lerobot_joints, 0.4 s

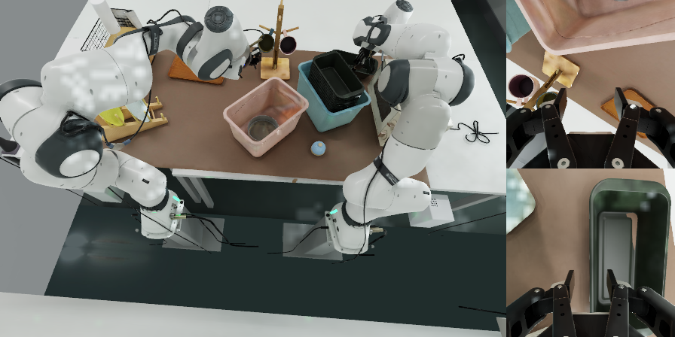R joints -5 28 -2 -94 12 135 -87, 732 -456 96, 20 13 -97, 95 -26 16, 44. L joints -25 -21 -20 -132 8 140 103, 439 62 290, 47 -14 -87, -42 83 -36, 60. Camera -272 -10 951, 41 3 -91, 8 -100 1
{"right_j1.pos": -4.7, "right_j2.pos": 28.1, "right_j3.pos": -2.3, "right_j4.pos": -94.0, "right_j5.pos": 12.1, "right_j6.pos": 134.7, "right_j7.pos": -87.3, "right_grip.pos": 50, "left_j1.pos": -25.4, "left_j2.pos": -21.3, "left_j3.pos": -19.9, "left_j4.pos": -132.4, "left_j5.pos": 7.6, "left_j6.pos": 139.9, "left_j7.pos": 103.1, "left_grip.pos": 69}

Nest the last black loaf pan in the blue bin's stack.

{"right_j1.pos": -4.6, "right_j2.pos": 32.9, "right_j3.pos": -1.7, "right_j4.pos": -92.7, "right_j5.pos": 12.4, "right_j6.pos": 138.3, "right_j7.pos": -87.4, "right_grip.pos": 50, "left_j1.pos": -25.4, "left_j2.pos": -21.3, "left_j3.pos": -19.9, "left_j4.pos": -132.4, "left_j5.pos": 7.6, "left_j6.pos": 139.9, "left_j7.pos": 103.1, "left_grip.pos": 69}
